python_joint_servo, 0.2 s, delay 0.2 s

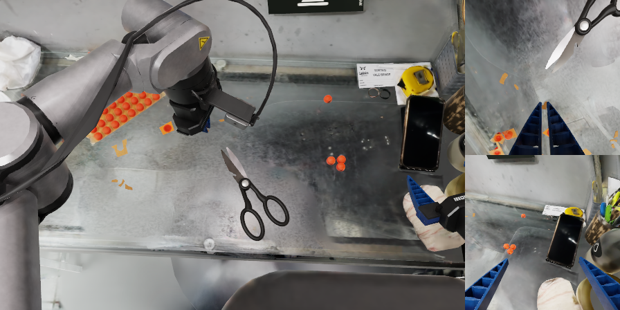R joints 18 -22 -32 -142 123 -70 71, 346 -312 153, 79 22 -57, 27 -96 1, 101. L joints -83 36 -71 -57 -86 -78 -17, 464 100 65, -7 -15 -99, -94 34 1, 7. Camera 134 34 791, 35 1 -94, 3 -100 0
right.servo_j([0.308, -0.389, -0.555, -2.483, 2.154, -1.223, 1.239])
right.gripper.move(0.101)
left.servo_j([-1.448, 0.621, -1.241, -0.990, -1.495, -1.368, -0.305])
left.gripper.move(0.007)

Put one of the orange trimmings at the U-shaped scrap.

left.servo_j([-1.489, 0.643, -1.300, -1.002, -1.431, -1.344, -0.306])
left.gripper.move(0.001)
